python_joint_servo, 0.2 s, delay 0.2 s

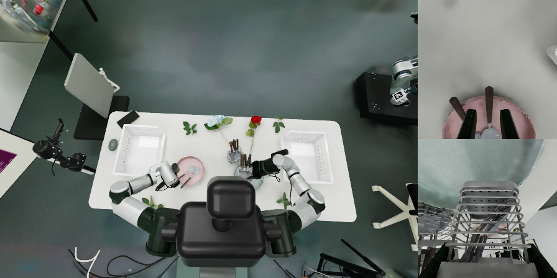R joints -34 -57 33 -78 -105 66 14, 305 -215 141, -9 66 -75, -96 15 25, 78. L joints -45 69 -63 -108 55 64 -97, 253 278 101, -3 3 -100, 77 64 0, 25. Camera 49 44 1434, 35 0 -94, 1 -100 0
right.servo_j([-0.601, -1.002, 0.581, -1.365, -1.829, 1.155, 0.253])
right.gripper.move(0.078)
left.servo_j([-0.786, 1.197, -1.098, -1.885, 0.965, 1.117, -1.700])
left.gripper.move(0.025)

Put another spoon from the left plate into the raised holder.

right.gripper.move(0.036)
left.servo_j([-0.780, 1.176, -1.102, -1.858, 0.948, 1.104, -1.698])
left.gripper.move(0.026)
